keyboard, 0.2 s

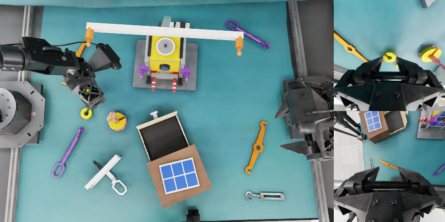R 265 564 69, -40 90 -14, -3 14 99, 63. L -240 756 206, -8 99 -7, 64 0 -77, 42. Camera 778, 0 98 20, 100 0 0

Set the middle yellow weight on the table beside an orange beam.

L> x11
